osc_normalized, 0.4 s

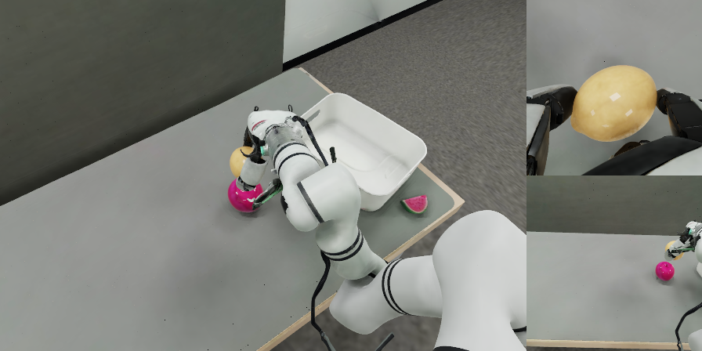R 407 -111 168, 31 19 -93, 55 -83 1, 72, tips 20 25 158, 17 123 164, -5 69 91, -24 67 80, -43 71 77. Camera 109 243 773, 35 -47 -81, -80 -60 0

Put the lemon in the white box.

[-0.069, -0.281, 0.011, -0.037, 0.032, -0.069, 0.41, 0.000, 0.000, 0.000, 0.000, 0.000, 0.000, 0.000, 0.000, 0.000, 0.000, 0.000, 0.000, 0.000, 0.000, 0.000]
